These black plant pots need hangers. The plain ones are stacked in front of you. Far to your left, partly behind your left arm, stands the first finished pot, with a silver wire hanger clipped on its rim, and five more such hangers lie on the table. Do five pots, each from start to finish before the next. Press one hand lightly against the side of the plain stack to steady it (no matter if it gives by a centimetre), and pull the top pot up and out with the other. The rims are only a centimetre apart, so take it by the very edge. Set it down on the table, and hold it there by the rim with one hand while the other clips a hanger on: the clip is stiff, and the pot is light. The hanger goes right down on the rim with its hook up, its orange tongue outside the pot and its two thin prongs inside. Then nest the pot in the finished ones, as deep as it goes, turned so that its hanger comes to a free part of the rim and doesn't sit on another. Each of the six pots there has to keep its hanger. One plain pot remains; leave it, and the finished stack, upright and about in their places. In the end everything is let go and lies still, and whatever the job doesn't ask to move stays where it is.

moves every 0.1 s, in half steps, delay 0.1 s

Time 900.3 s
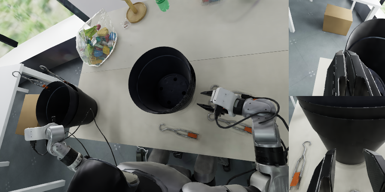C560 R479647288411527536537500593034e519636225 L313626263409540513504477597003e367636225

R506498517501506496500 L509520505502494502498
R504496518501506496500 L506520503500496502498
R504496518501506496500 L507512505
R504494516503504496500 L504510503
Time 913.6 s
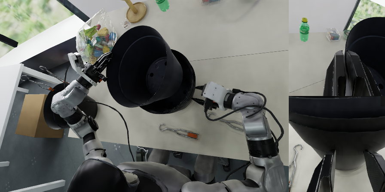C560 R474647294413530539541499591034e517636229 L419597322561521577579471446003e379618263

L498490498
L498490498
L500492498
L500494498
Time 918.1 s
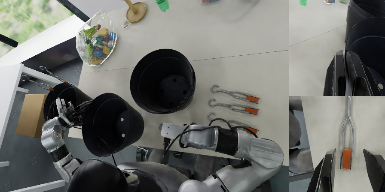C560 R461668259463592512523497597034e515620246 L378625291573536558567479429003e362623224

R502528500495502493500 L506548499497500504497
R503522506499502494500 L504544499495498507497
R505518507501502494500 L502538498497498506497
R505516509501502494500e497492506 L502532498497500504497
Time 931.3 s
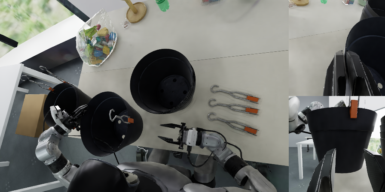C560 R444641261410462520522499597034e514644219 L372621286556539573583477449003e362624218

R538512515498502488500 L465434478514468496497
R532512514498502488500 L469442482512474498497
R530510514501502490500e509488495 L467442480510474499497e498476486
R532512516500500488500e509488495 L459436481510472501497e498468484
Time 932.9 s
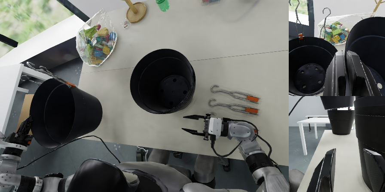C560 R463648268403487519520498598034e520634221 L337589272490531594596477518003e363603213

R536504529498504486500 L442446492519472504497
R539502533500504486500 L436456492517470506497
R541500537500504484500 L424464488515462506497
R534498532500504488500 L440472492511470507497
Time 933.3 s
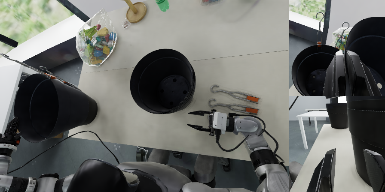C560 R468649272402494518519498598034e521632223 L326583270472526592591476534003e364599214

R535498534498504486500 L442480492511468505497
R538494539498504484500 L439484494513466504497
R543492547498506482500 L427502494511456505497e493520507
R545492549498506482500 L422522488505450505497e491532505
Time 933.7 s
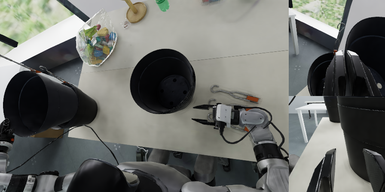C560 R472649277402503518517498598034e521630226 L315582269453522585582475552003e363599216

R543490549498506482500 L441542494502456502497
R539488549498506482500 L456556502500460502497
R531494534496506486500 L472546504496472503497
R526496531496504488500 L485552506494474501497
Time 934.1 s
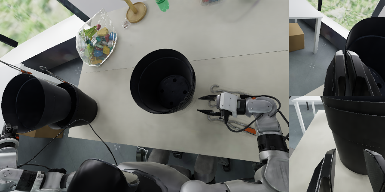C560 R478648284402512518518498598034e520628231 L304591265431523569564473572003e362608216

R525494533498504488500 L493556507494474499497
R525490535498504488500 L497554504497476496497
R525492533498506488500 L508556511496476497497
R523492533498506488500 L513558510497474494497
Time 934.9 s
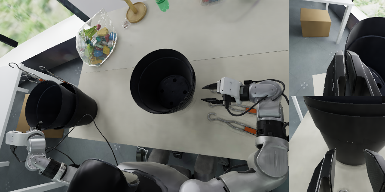C560 R482647292404524517517499598034e517626240 L304616263416536541534477591003e363625218

R513494524499506492500 L517536510501486496497
R507494521501504494500 L513526508504490499497
R501494520501504496500 L509518507504494501497
R500494516 L505516505504496501497
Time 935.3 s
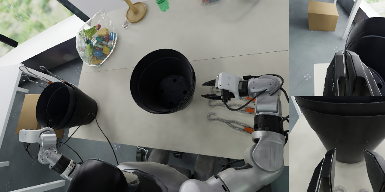C560 R481647295405528517517500598034e516625243 L306626264415541534526478594003e365632219

R502494516501504496500 L503506506504496503497
R500492516 L503504506506496503497e507516509
R502492516504504497500 L503504504504496503497
R502492514504506497500 L503506504
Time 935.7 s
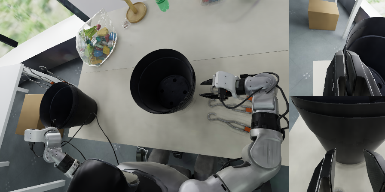C560 R480648296406529516517501599034e515625244 L307629265415541533525476594003e366634219

R502492516504506497500 L503508504
R502490514 L503512504
R506490511 L503512504
R508490511 L503510504
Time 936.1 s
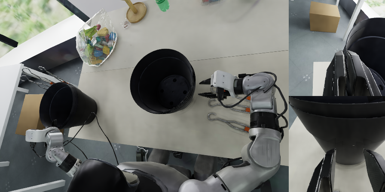C560 R479648297406530517518500598034e515625244 L307630264413539532524476594003e367636219

R508488511 L503508504
R508488511 L503508504
R508488511 L503508504
R507492507 L503508506
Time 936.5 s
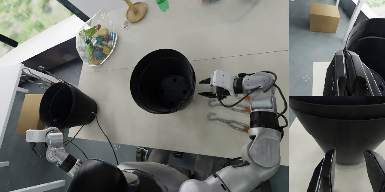C560 R479648298406530517518500598034e515625245 L307630264413538532524476594003e367636219

R505494505 L505508505
R503494504 L504510503
R502496502 L503508504
L503508504
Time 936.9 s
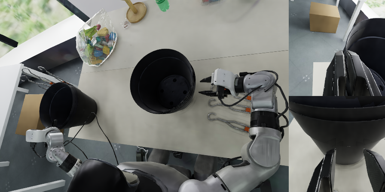C560 R480647298407530519519499598034e515624245 L307630264413538532524476594003e367636219

L503508504
L503508506
L503508506
L503508504501500496514
L503508504501500496514
L503504504502498498511
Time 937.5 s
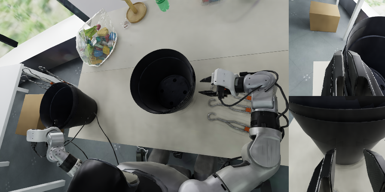C560 R480647298407530519519499598034e515624245 L307631264414540532524477594010e367636219

L503494504
L501490504
L500490502
L501490504
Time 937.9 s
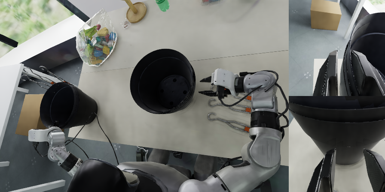C560 R480647298407530519519499598034e515624245 L307632264414541531523477595016e367637220

L507468505502504502500
L511446507501506504500
L539430517501520508500
L562432526500532512500
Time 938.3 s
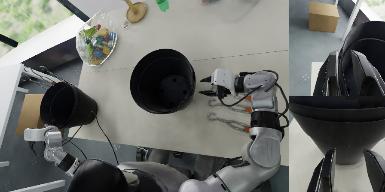C560 R480647298407530519519499598034e515624245 L309626266414539534526476594016e366635220

L577446532500540514500
L579460536500540514500
L558480525501528510500
L558490525501528508500e507514505
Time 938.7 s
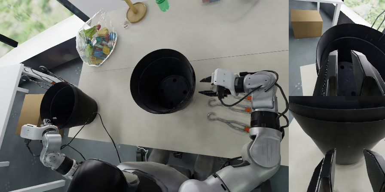C560 R480647298407530519519499598034e515624245 L320617271420531552547478586016e365633220

L564494528501532510500e507518505
L555496523501528508500
L558500525499528508500
L564500530501532506500
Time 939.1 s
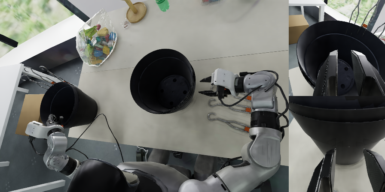C560 R480647298407530519519499598034e515624245 L330615276428526564562481576016e366635220

L558504529501528504500
L562508530501530504500
L569512533501532504500
L562512530500530502500
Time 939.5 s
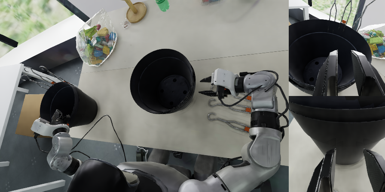C560 R480647298407530519519499598034e515624245 L340614280439522576574482564016e367637220

L565516532498530502500e503504490
L569518535498530500500e502502488
L569518533500528500500
L569516533500528498500
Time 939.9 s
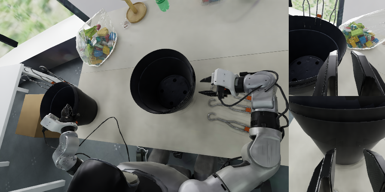C560 R480647298407530519519499598034e515624245 L352616286454521586585484549016e368638219

L569520535498530498500
L569520535498530498500
L571522535496530497500e497496506
L571524535496528497500e495492507
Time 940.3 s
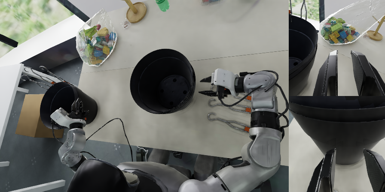C560 R480647298407530519519499598034e515624245 L364619292471521593593484533016e368639222

L571522535494528497500
L571520537496528497500
L573518537494528497500
L571522537491526495500
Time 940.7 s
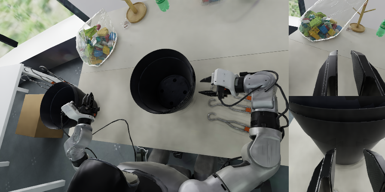C560 R480647298407530519519499598034e515624245 L377621298488524596597484516016e367637225

L571520537489526495500
L571520537489526495500
L569518533490526497500e495476539
L571518533488528498500e495472541
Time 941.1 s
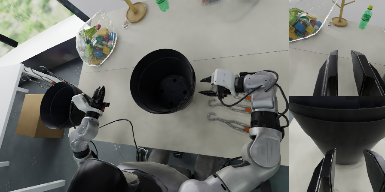C560 R480647298407530519519499598034e515624245 L391623305505528596599484499016e367635232

L571512535488528498500
L569510535489526495500
L569510533487526496500
L569508531487526496500
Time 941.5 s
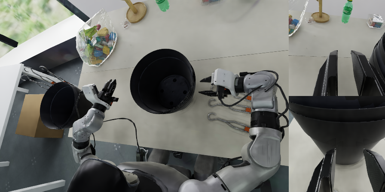C560 R480647298407530519519499598034e515624245 L404623310522532592597484482016e367630241

L564506530488524498500
L541510521488516500500
L533508518490512501500
L530502516492512499500
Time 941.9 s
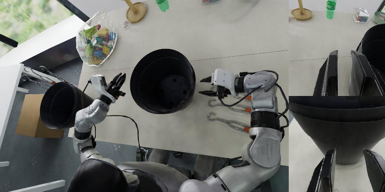C560 R480647298407530519519499598034e515624245 L414624315534536587594482470016e370627249

L532494516496512499500
L526496513496510499500e522506529
L522496511496508499500e522508525
L516494512498506498500
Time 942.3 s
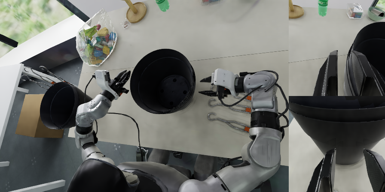C560 R480647298407530519519499598034e515624245 L420624317541540582591481464016e372626253

L510488513500504500500
L513492510500506500500
L515490510500506498500
L513490510
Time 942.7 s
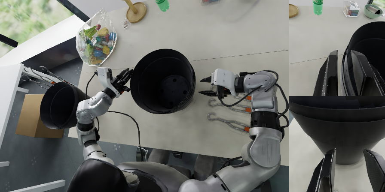C560 R480647298407530519519499598034e515624245 L422624318543541580590481461016e374626256

L509490507e516508516
L503492506e514508512
L499488506
L493486507
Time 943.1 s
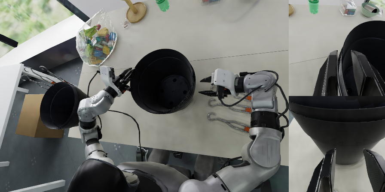C560 R480647298407530519519499598034e515624245 L424624318545542579589480460016e376627258

L497488504
L501490504
L500492502
L500496502
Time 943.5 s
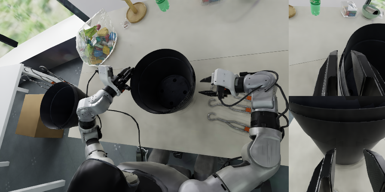C560 R480647298407530519519499598034e515624245 L423623319545541580589480460016e376627258

hold
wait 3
R494500501 L502510500
R488500502 L504516499
R486500502 L506520499502502500500
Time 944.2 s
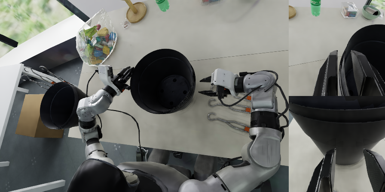C560 R480647299407530519520499598034e515624245 L423624319544541580590480461016e377627258

R490502501 L506512497
R490504501 L504512497
R488504502 L502512498e510522499
R488504500 L502514500e512524498
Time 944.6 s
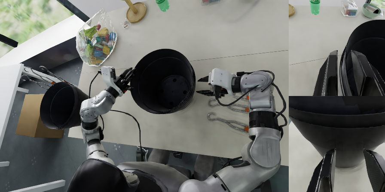C560 R478647299407530520520498598034e515624245 L424626319545540580589480460016e377630257

R488504500 L500510498
R490504499 L498504498
R494504501 L502502498
R496504501 L502502498
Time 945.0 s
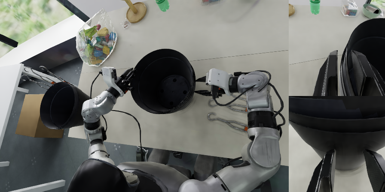C560 R476647299407530519520499598034e515624245 L424627319545540580589480460016e378632257

R498504498 L502502498500502500484
R498502498 L504502497500502500484
R496502499 L502502498500500500493
hold
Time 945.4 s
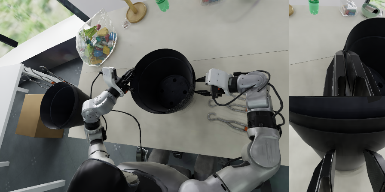C560 R476647299406530519520499598034e515624245 L424627319546539580589480459003e378632257

hold
hold
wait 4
L498480500
L498458500502502500497
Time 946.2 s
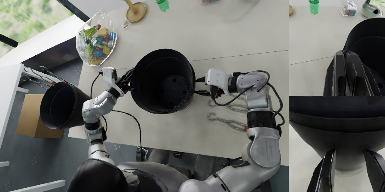C560 R476647299407530519520499598034e515624245 L424627319545539580589480459003e378632257

L496430503505504491497
L492418503508506485497
L491416505510506483497
L490430503508506485497
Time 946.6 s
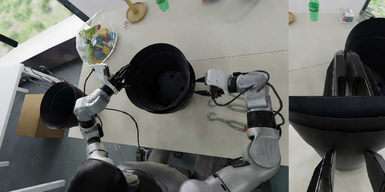C560 R476647299407530519519499598034e515624245 L423617320548535581588478458003e378627260

L490442503508506485497e508488511
L486450502508506485497e509496509
L486452502508504487497
L482460502509502489497
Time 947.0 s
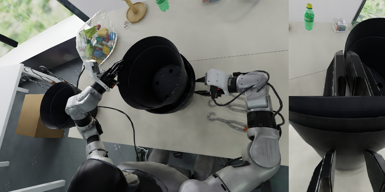C560 R476647299407530519519499598034e515624245 L422608320553528580584472454003e379625261

L490466501507502491497
L490470501507502491497
L492474501505502493497
L492472501505502493497e509498509
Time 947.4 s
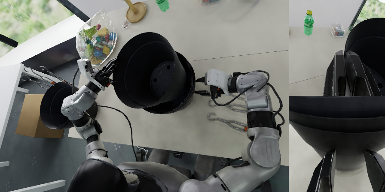C560 R476647299407530519519499598034e515624245 L420604320555523580582470452003e379624261

L492472501505502493497e511498511
L494476501505502493497
L494484501
L500488500
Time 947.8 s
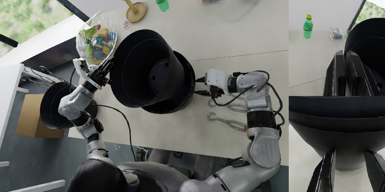C560 R476647299407530519519499598034e515624245 L419602321556520580581468451003e380624262

L502490500
L502490498
L502490498
L500494500
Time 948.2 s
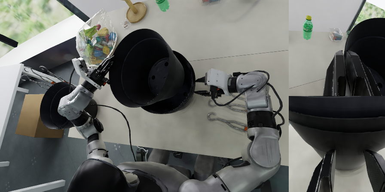C560 R476647299407530519519499598034e515624245 L419601321557519580581468451003e380624262

L500496500
hold
hold
hold
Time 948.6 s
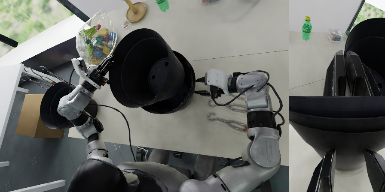C560 R476647299407530519519499598034e515624244 L419600321557518580580468450003e380624262

R516500496498500498500 L484474498505500493497
R531502492497500496500 L469450496510502485497
R539512489495502491500 L450436490512502480497
R538522485494504487500 L444440485510502481497
R536530481492502483500 L439442484508500483497
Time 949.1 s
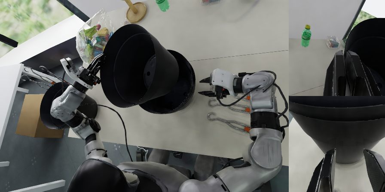C560 R480648298408534519521500598034e516624244 L413593320558509581578464448003e378621261

R529536478489502481500 L436452476508500485497
R523538479487502481500 L434462470506498487497
R521540479487502481500 L429472467505496489497
R517540480488502483500 L429484465501494494497
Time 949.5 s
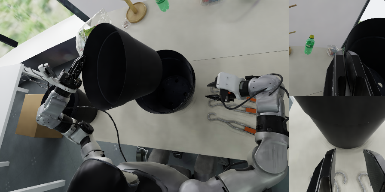C560 R486653295412544518522503597034e517622242 L401584316557501582576461448003e373618257

R519538477489502481500 L428496461499492496497
R519536477489502481500 L428504459500490498497
R512526482492500487500 L456502472500494498497
R510526483492500489500 L456506470500492500497e478502457
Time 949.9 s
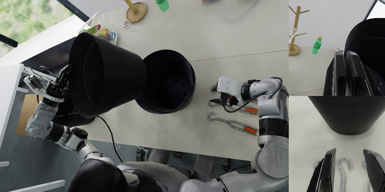C560 R489658292417554517523506597034e519621239 L388583310552499585578459452003e368617251

R513526480490502485500 L449518466496488503497e475504449
R519530477489502481500 L438518456497486504497
R521532473487502480500 L445508447502488502497
R522534469487500478500 L440522445497486504497
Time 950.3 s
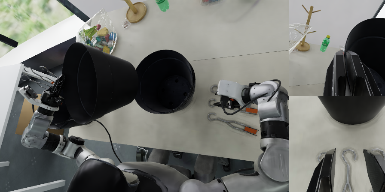C560 R491662289422561515525508597034e520620238 L379586304545501589582459459003e365618243

R519528473489500481500 L457522461495488505497e489508461
R520526471489500481500 L462526459493488507497
R524524469489500477500 L461526453495486507497
R521520473492500483500 L475518461497492504497
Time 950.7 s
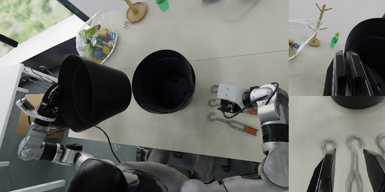C560 R495666285430571511526510596034e521618236 L369591296537506593586459468003e363620237

R519518473492500483500 L476524459497492506497
R521514473494500483500e506478487 L476532453493492507497
R524514471491500481500 L472538453489488510497
R522514471491498481500 L476540455491490511497
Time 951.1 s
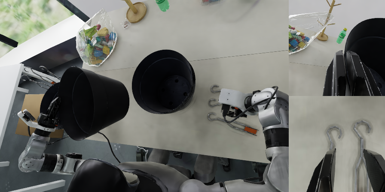C560 R499668280439578508527511596034e522615233 L364597288531511594588460476003e362623228

R520514469492498483500 L478548457490492513497
R524512471493500481500 L476562457486490514497
R526510468493500479500 L481568464482494517497
R526508468493498479500 L484576470480496519497
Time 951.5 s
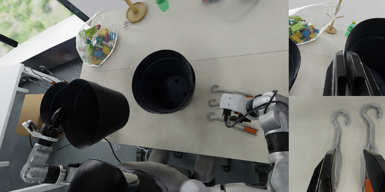C560 R502669276447584505528512595034e523612230 L360605280526517595591464482003e363626218

R524508471493498481500 L487572478480496519497e518508435
R524508471493498481500 L490578485481498521497e521506433
R526508470493498481500 L497578492482502518497
R527508472493498481500 L497580496484502518497
